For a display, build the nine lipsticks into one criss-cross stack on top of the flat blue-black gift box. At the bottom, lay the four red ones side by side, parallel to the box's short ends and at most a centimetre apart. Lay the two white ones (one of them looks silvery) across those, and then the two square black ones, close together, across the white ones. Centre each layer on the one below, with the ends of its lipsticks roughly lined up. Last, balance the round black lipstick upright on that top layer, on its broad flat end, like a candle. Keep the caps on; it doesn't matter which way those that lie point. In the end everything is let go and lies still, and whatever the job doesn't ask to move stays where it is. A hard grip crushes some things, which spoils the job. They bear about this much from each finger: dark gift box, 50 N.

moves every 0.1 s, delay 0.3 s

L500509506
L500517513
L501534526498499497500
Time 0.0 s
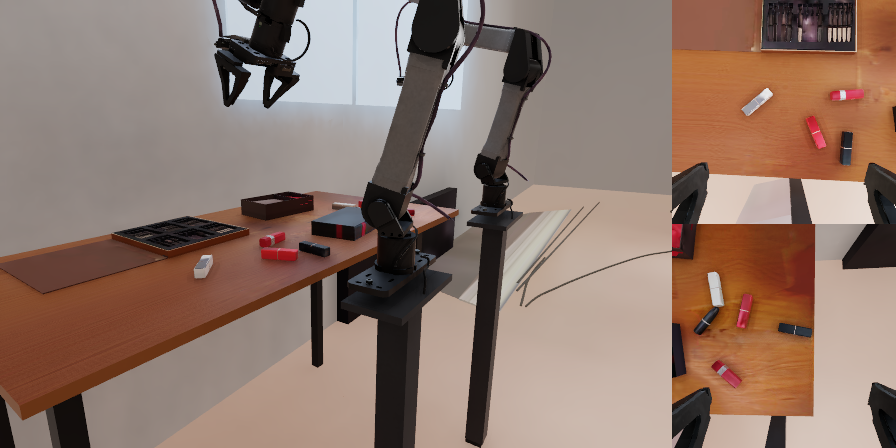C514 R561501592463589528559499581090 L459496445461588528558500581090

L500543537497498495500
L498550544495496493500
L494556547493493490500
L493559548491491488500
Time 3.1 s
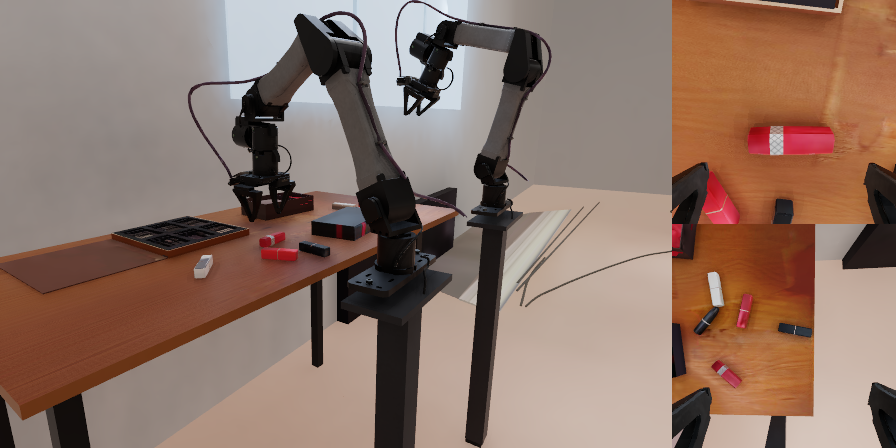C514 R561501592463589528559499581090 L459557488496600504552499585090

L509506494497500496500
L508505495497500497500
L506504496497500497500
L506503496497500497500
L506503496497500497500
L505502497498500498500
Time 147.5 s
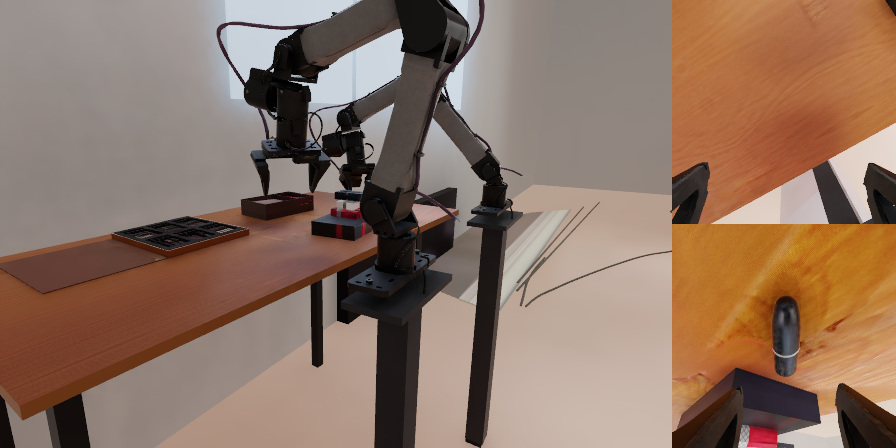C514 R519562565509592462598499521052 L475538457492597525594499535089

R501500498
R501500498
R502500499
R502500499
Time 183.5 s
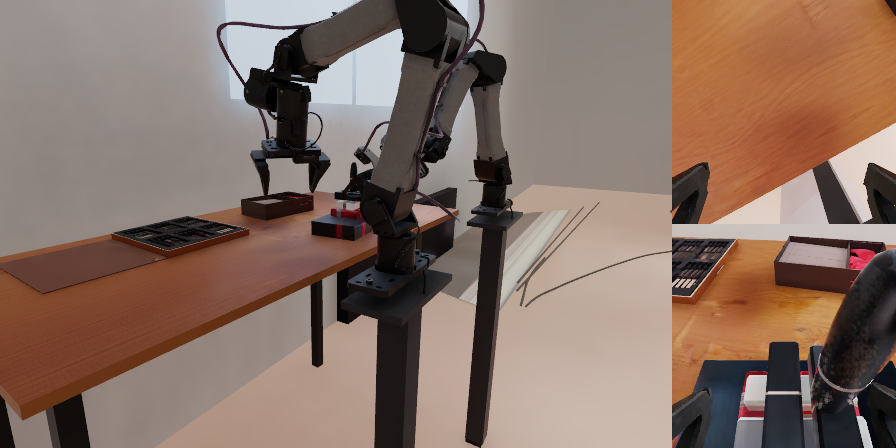C514 R508551520419541543547499588088 L475538457492597525594499535089

hold
hold
R500503500500500499492
R501503500500500499492
R500503500500500500490
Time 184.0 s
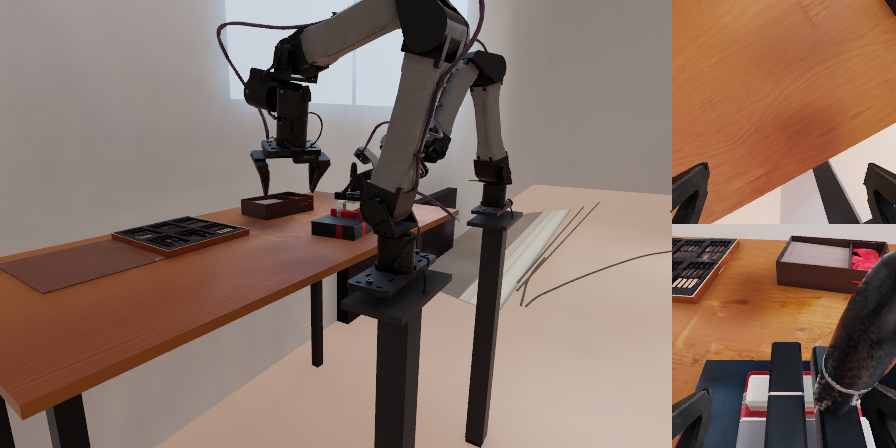C514 R508551520419541542546500589088 L475538457492597525594499535089

R500502500499500500494
R500502500499500500494
hold
hold
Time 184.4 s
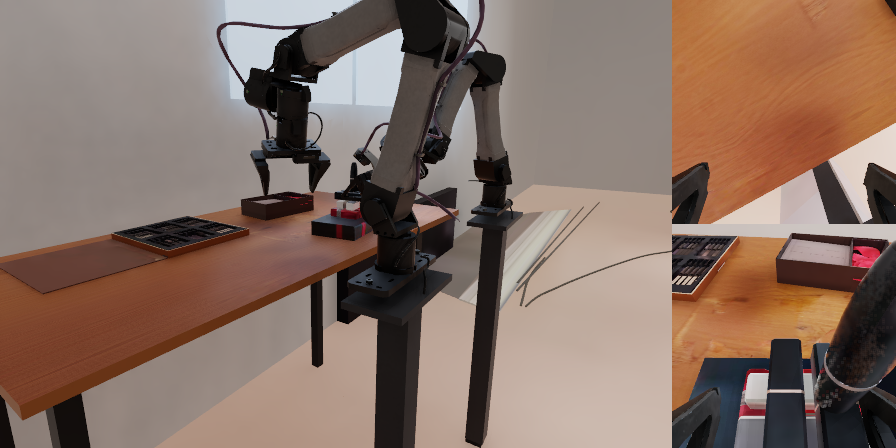C514 R508552520419541542546499589077 L475538457492597525594499535089

hold
hold
hold
hold
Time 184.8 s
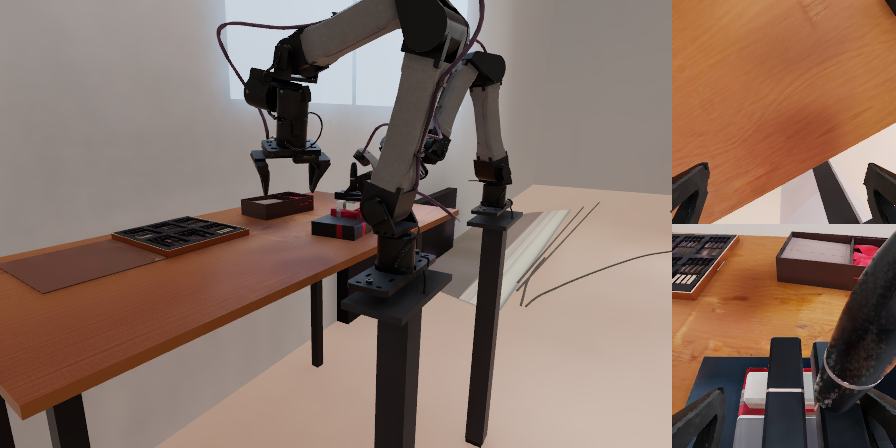C514 R508552520419542542546499589073 L475538457492597525594499535089

hold
hold
hold
hold
R500499500500500500494
R500500500500500500494
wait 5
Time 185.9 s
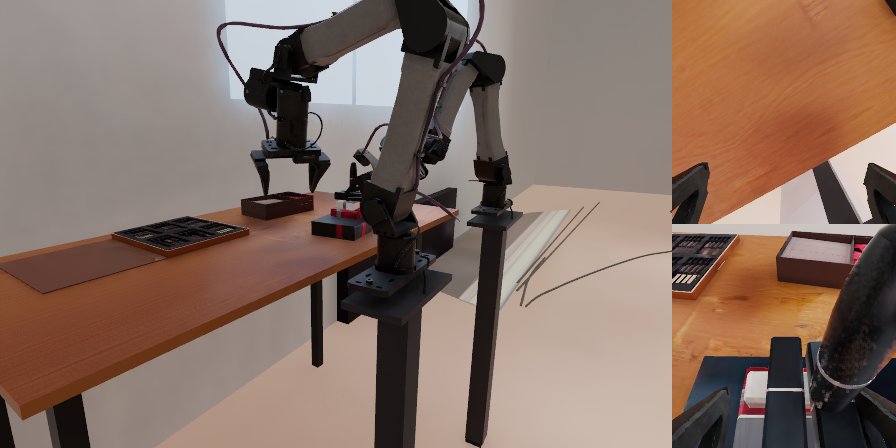C514 R508552520419542542546499589067 L475538457492597525594499535089

hold
hold
hold
hold
R500499500500500500495
R500499500500500500494
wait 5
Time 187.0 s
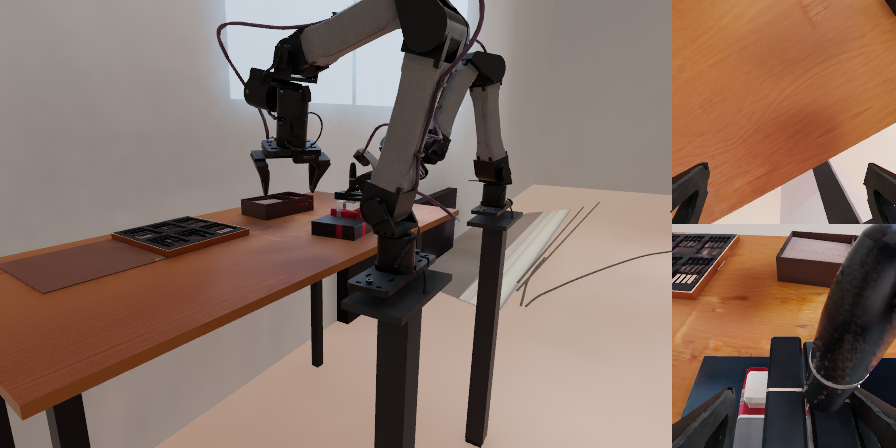C514 R508552520419542542546499589062 L475538457492597525594499535089

hold
hold
hold
hold
R500499500500500500495
R500499500500500500495
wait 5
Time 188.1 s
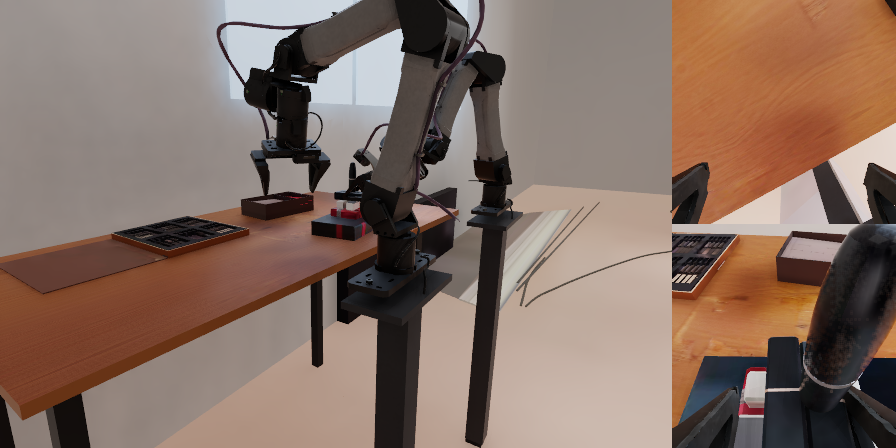C514 R508552520419542542546499589057 L475538457492597525594499535089

hold
hold
hold
hold
R500499500500500501494
R500499500500500501494
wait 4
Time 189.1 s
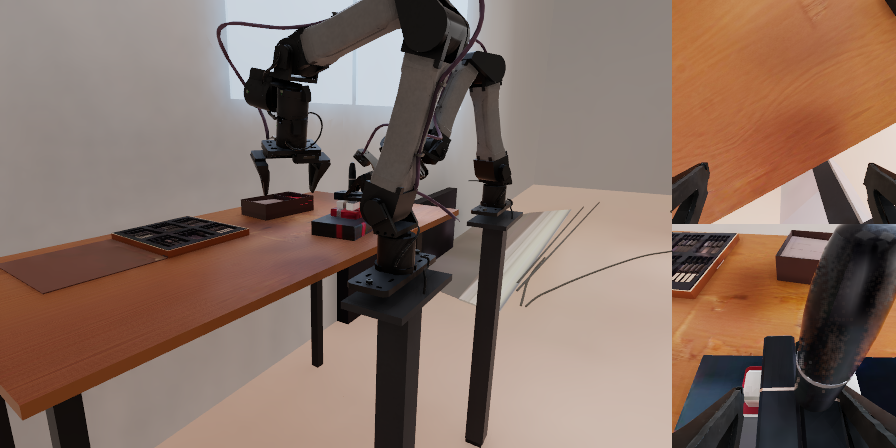C514 R508552520420542542546499589051 L475538457492597525594499535089

hold
R499499500
hold
hold
hold
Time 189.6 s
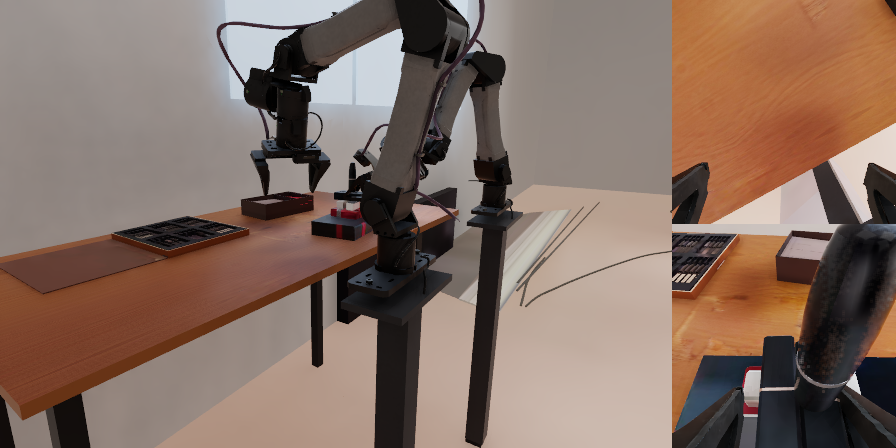C514 R508552520419542542546500589051 L475538457492597525594499535089

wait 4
R500499500500500500538
R500499500500500500538
R500500500500500500520
hold
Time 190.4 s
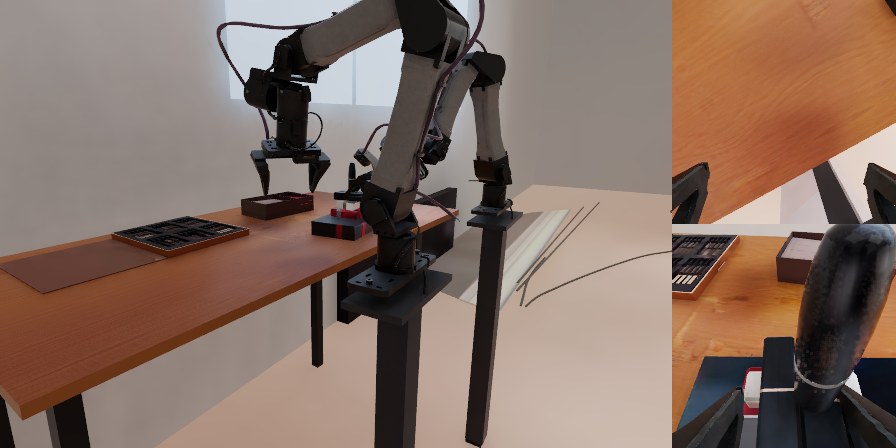C514 R508552520419541542546500589060 L475538457492597525594499535089

hold
hold
R504492499
R507484498
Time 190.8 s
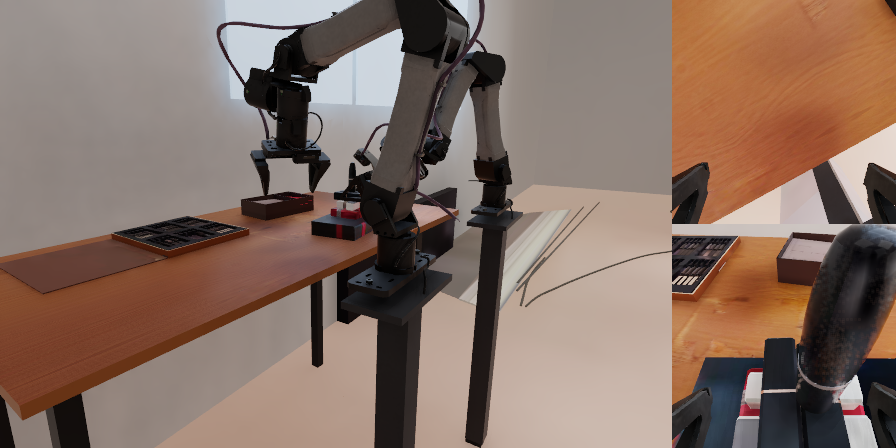C514 R507552520419541542546500589089 L475538457492597525594499535089

R517469494
R526457490
R535451485
R540450485502502498500
R537459490503504497500
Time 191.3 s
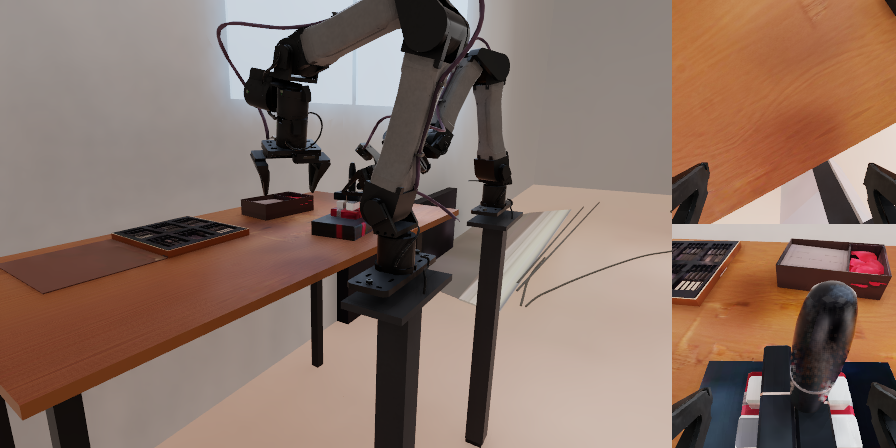C514 R510547520419541541545501589089 L475538457492597525594499535089

R534469496504504496500
R526483503505505496500
R520490507505504497500
R512493507504504498500
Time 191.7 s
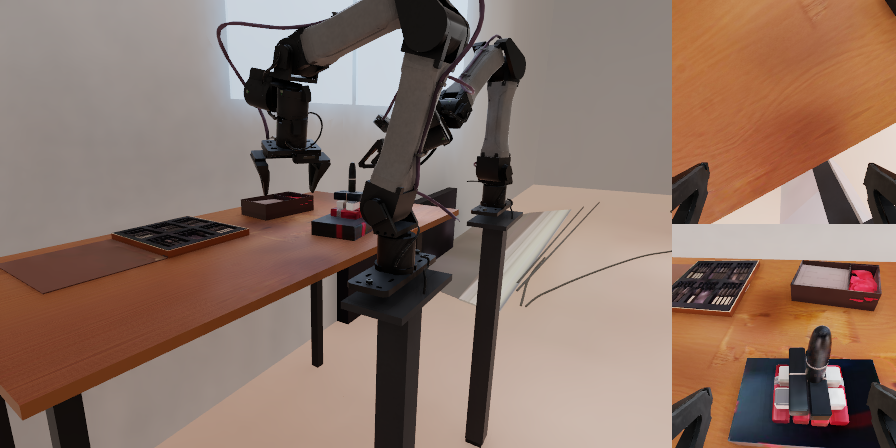C514 R519530512417540538543504590089 L475538457492597525594499535089

R508493505502503500500
R504491502
R503491501
R503490500
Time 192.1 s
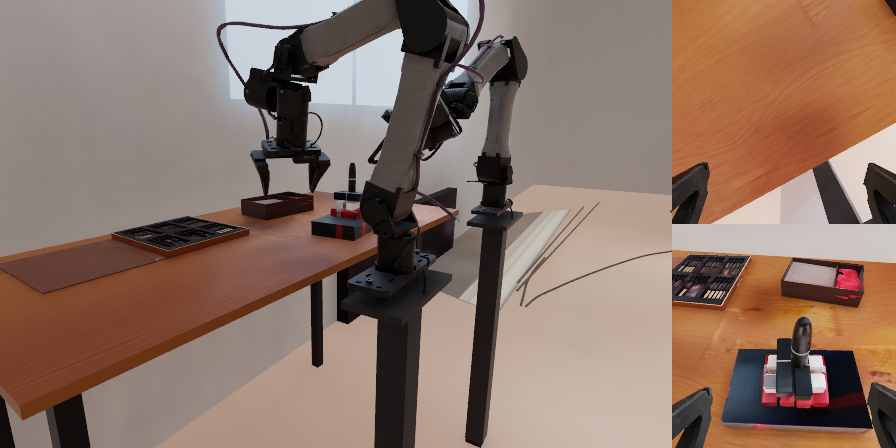C514 R524528512419542541545500589089 L475538457492597525594499535089

R502490500
R502490500
R502490500
R502490500
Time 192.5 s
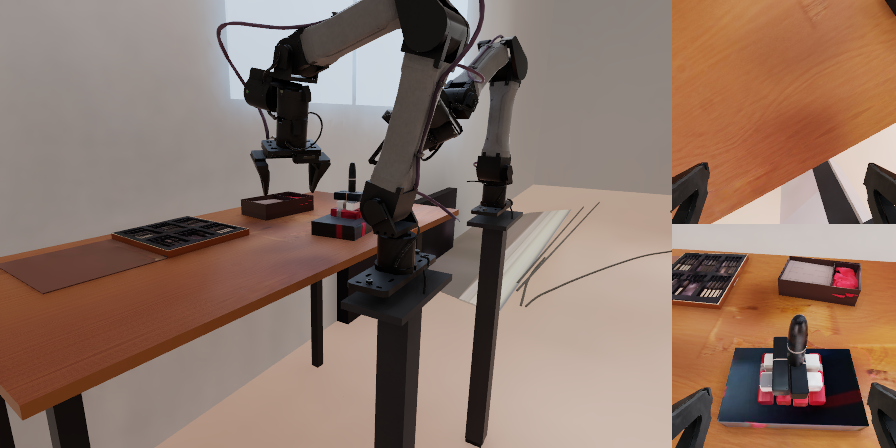C514 R524529513420543542546499589089 L475538457492597525594499535089

R502490500
R501491500
R501494500
R501498501
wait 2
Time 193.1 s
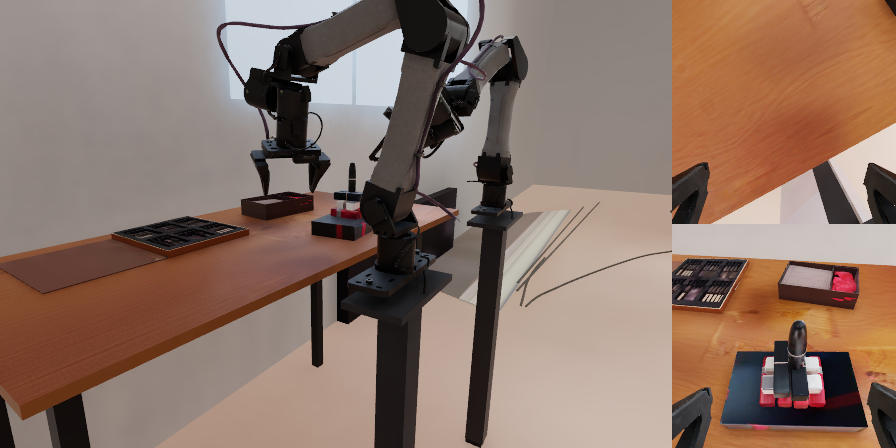C514 R525526513419541542546500589089 L475538457492597525594499535089

hold
hold
hold
hold
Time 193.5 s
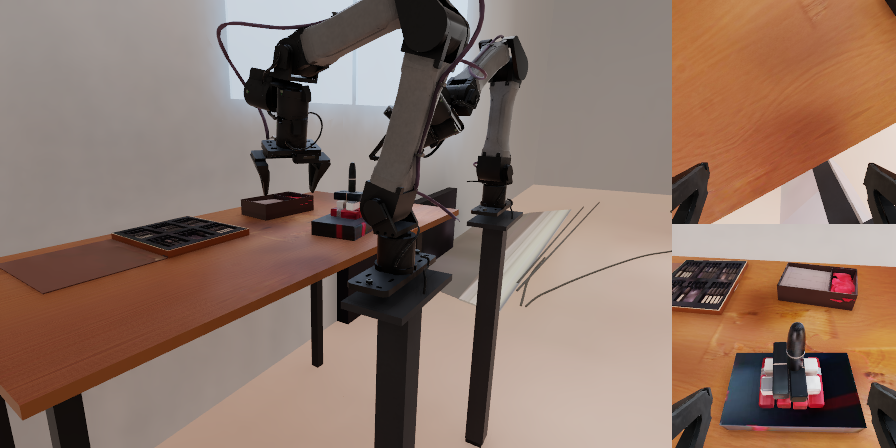C514 R525526513419541543547500588089 L475538457492597525594499535089

hold
hold
hold
hold
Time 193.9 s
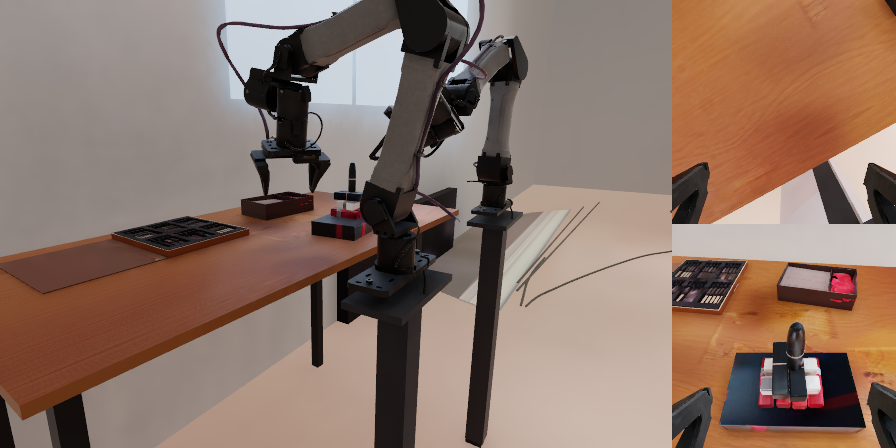C514 R525526513419541543547500588089 L475538457492597525594499535089

hold
hold
hold
hold
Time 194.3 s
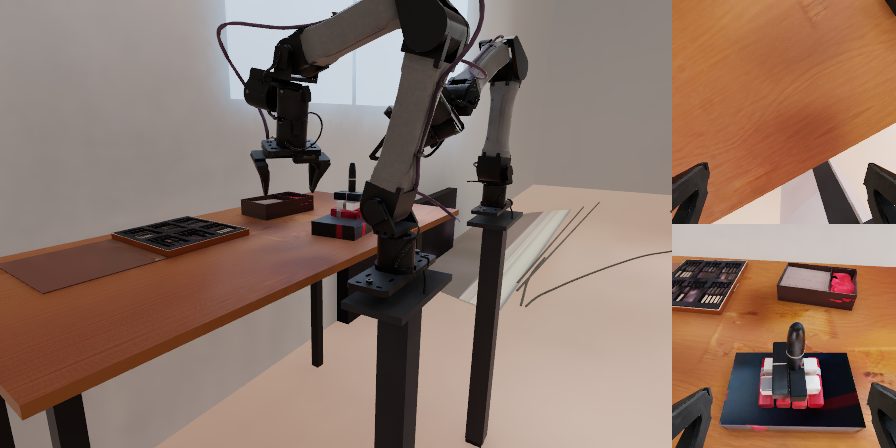C514 R525526513419541543547500588089 L475538457492597525594499535089

hold
hold
hold
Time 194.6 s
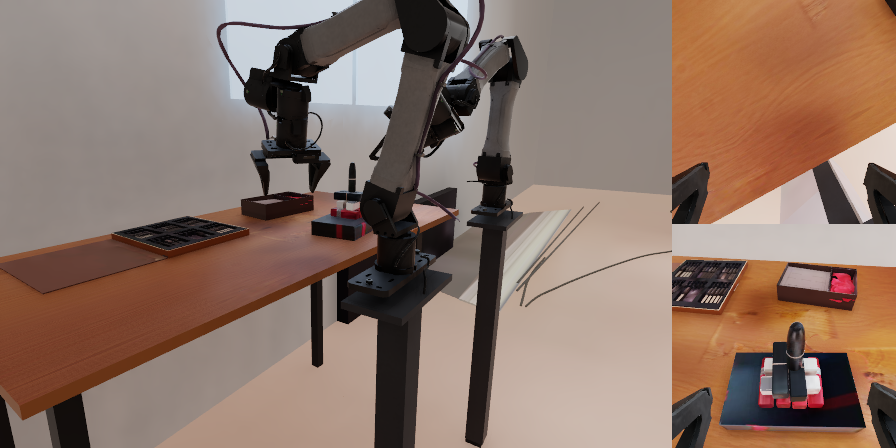C514 R525526513419541543547500588089 L475538457492597525594499535089

hold
hold
hold
hold
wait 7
done
